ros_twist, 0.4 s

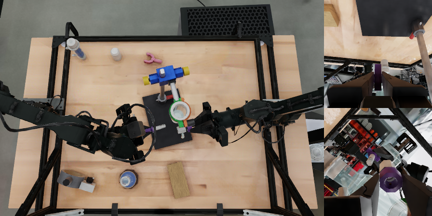R -67 -96 227, -23 97 0, -69 -17 70, 23. L -76 48 214, 21 -69 -69, 96 29 1, 10. Camera -160 -3 949, 21 1 -98, 0 -100 -1

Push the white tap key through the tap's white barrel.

right_twist: {linear: {x: 0.000, y: 0.000, z: 0.000}, angular: {x: 0.00, y: 0.00, z: 0.00}}
right_gripper: {position: 0.000}
left_twist: {linear: {x: -0.017, y: -0.020, z: 0.014}, angular: {x: -0.04, y: 0.00, z: -0.07}}
left_gripper: {position: 0.000}
